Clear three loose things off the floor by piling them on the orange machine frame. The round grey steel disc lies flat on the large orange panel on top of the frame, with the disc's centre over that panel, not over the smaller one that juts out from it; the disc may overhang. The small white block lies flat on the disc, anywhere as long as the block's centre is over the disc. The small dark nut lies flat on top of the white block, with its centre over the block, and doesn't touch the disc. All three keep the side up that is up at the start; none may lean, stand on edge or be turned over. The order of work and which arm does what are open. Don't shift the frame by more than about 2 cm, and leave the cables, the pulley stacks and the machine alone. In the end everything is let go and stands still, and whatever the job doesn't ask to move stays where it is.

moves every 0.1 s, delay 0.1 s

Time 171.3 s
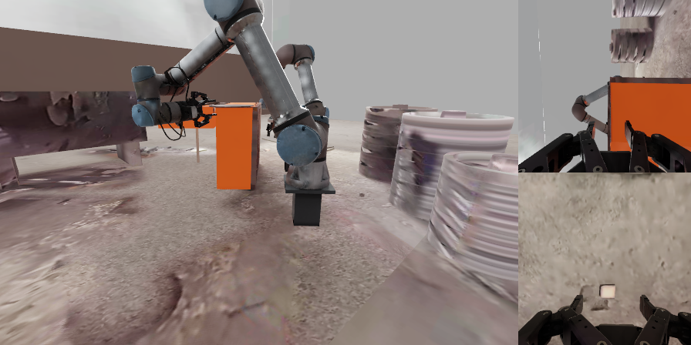C517 R519589758480597486556500417087 L450515528567495574503600503051

R498505493
R499503497
R500502498
R500502499
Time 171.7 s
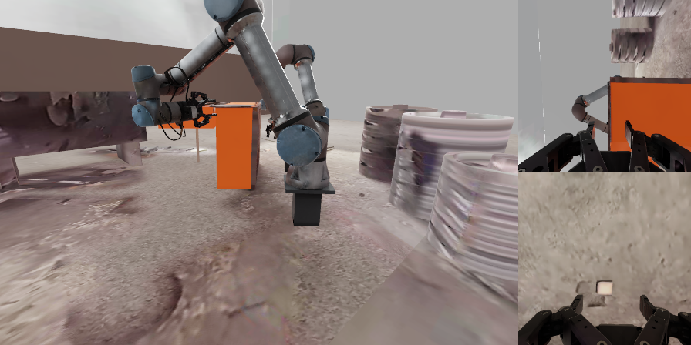C517 R518590755479597485558500418087 L450515528567495574503600503051

R500502499
R501502499
R501502499
R501502499
R501502499
R501502499
R501502499
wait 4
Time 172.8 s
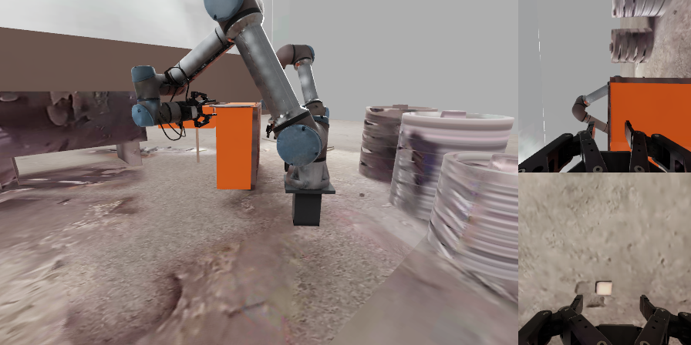C517 R518590755479596485558500419087 L450515528567495574503600503051

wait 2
R492521500
R479560497
R473580494500499500500
R476571493
R483551494
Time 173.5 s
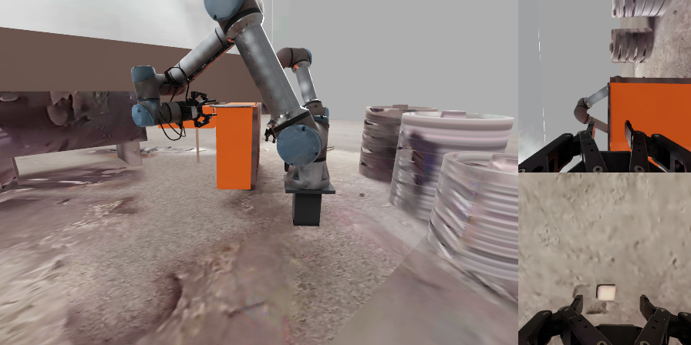C517 R515601755479596484558500419087 L450515528567495574503600503051

R490529495
R495515497
R497507499
R498503500
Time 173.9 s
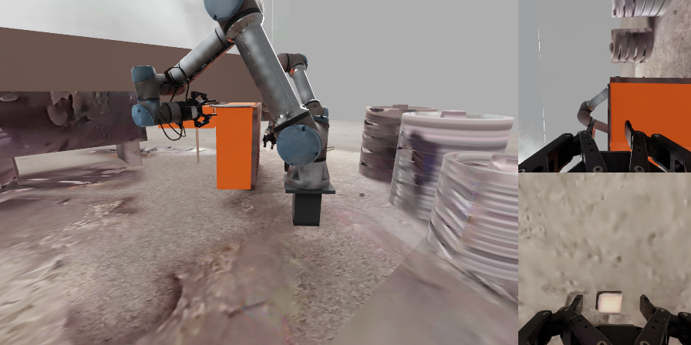C517 R512610753479596484559500419087 L450515528567495574503600503051

hold
hold
hold
hold
R499500500501500500460
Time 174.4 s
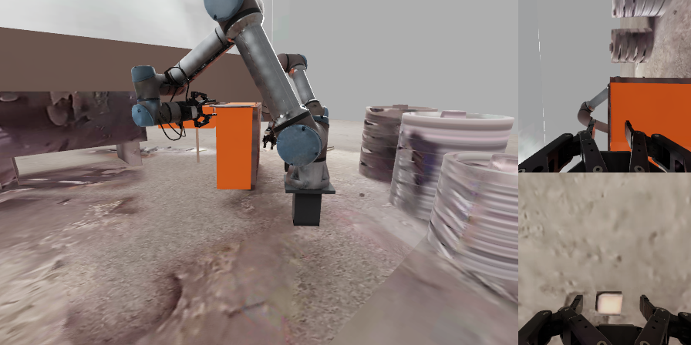C517 R512611753479596484559499419087 L450515528567495574503600503051

R500500500501500500460
R500500500501500500460
hold
R501500499500500499460
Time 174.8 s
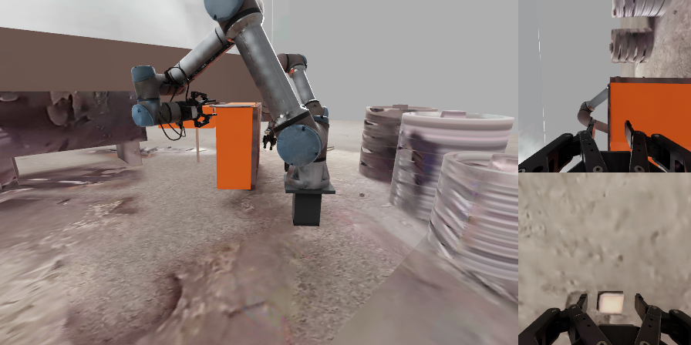C517 R511611754479597485559500419068 L450515528567495574503600503051

R501500499500500499460
R501500499500500499460
R501500499500500500460
R501500499500500500460
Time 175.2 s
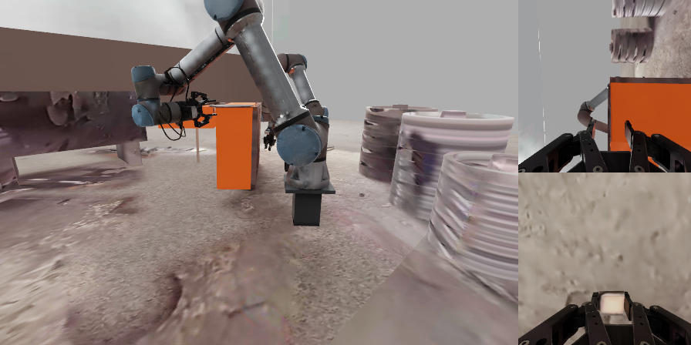C517 R511611754479597485559500419041 L450515528567495574503600503051

R501500499500500500460
R501500499500500500460
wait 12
R502477499
R502455499
R501433499
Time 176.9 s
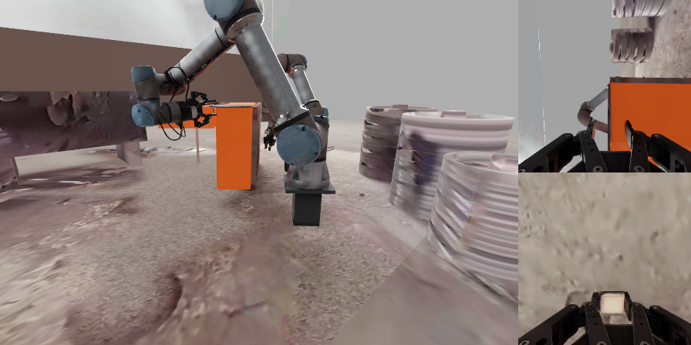C517 R511610753479597485559500419041 L450515528567495574503600503051

R501418500
R501433499
R501452499
R501471500
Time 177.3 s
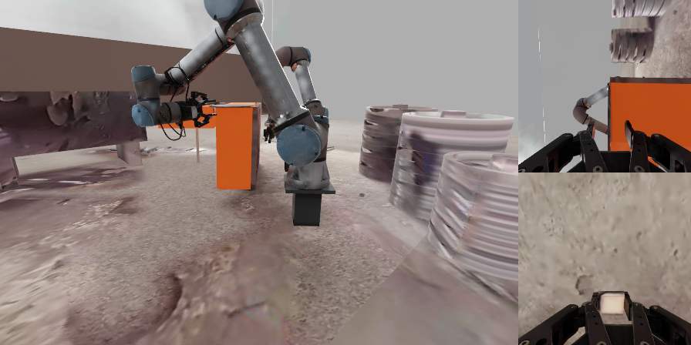C517 R511594753479597485559500419041 L450515528567495574503600503051

R501484500
R501491500
R501495500
R501496501
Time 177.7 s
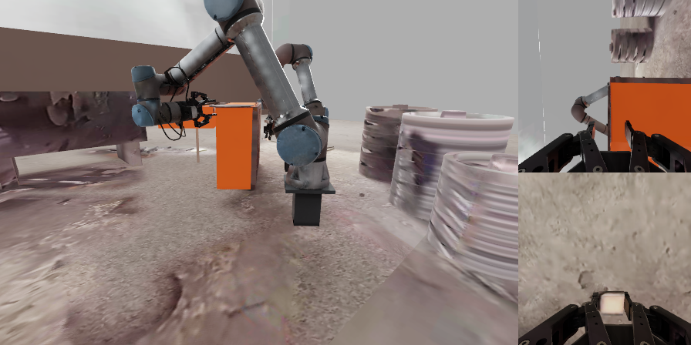C517 R511589753479597485559500419041 L450515528567495574503600503051

R501498501
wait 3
L503497497500501501500
L509487488499504505500
L519476475497509511500
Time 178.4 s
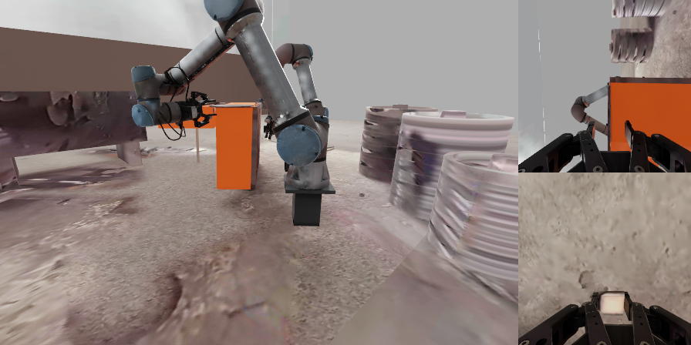C517 R512589753479597485559500419041 L450515528567496574503600503051

L528466460494513518500
L534462447490516525500
L536464438485516531500
L532469433480513535500
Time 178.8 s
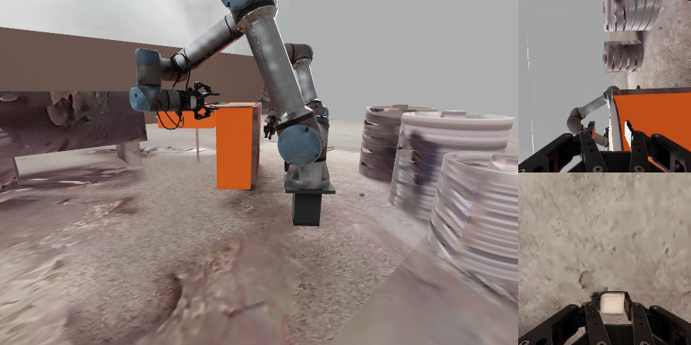C517 R512589753479597485559500419041 L456507520574507567490600500051

L525476435478509537500
L516482442478504534500
L509488455482501528500
L504492470487500519500
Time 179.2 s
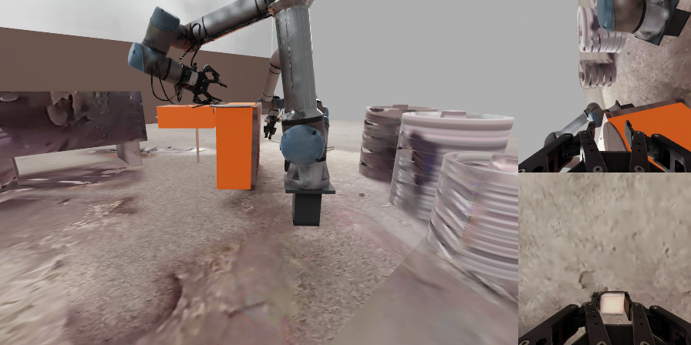C517 R512588753479597485559500419041 L463501505573539556462591486051

L501496482492499511500
L501498491496499506500
L500499495498500503500
L500500498
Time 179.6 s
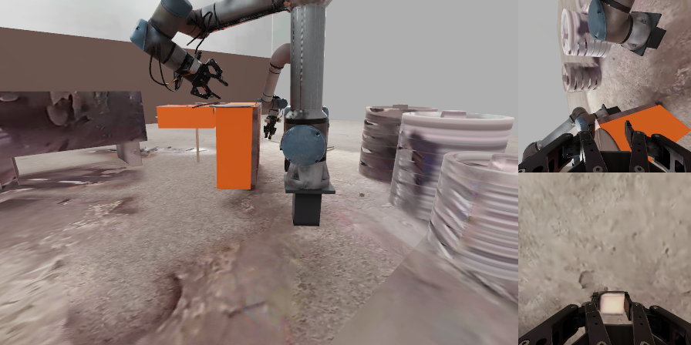C517 R512588753479597485559500419041 L463499499567552553451584479051

hold
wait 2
L502500501
L507501503497502502500
L513503507494504504500
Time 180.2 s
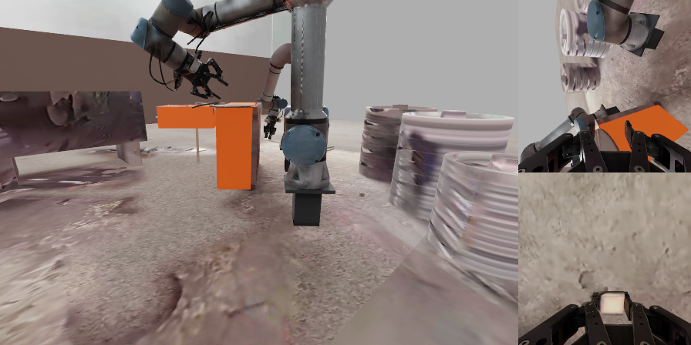C517 R512588753479597485559500419041 L463499499567553552450584479051

L521506512490507507500
L529509516487509510500
L535511520484511514500
L539514523482511518500
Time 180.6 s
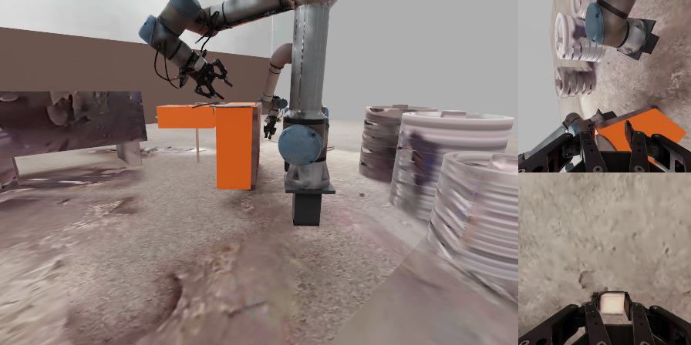C517 R512588753479597485559500419041 L468500501566560545445579475051

L540515525481511523500
L540516528482509527500
L538515530485507531500
L535513532489504533500
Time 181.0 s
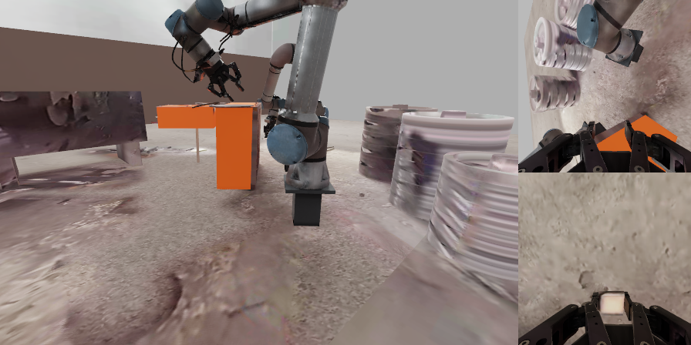C517 R512588753479597485559500419041 L477504507557577528429564470051

L533509535494501535500
L530505538500498535500
L529500541506494534500
L528494544512492531500
